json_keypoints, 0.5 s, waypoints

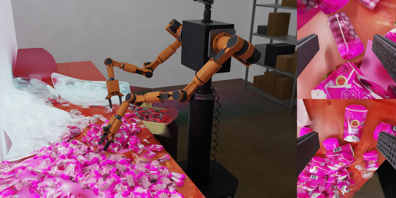R 447 -423 88, -6 29 -96, -97 -24 -1, 71. L 650 27 36, 54 5 -84, 13 -99 2, 68. Camera 948 1616 910, -32 -88 -34, -94 34 0
{"right": {"points": [453.7, -457.1, 203.0, 491.0, -411.8, 88.7, 402.3, -433.9, 87.6]}, "left": {"points": [585.3, 20.5, 136.7, 655.6, -16.8, 36.7, 644.3, 70.5, 34.9]}}

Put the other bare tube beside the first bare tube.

{"right": {"points": [452.2, -459.1, 201.2, 489.3, -414.5, 86.5, 399.9, -436.5, 86.1]}, "left": {"points": [599.0, 21.6, 114.6, 669.3, -15.2, 14.6, 658.2, 71.1, 12.9]}}
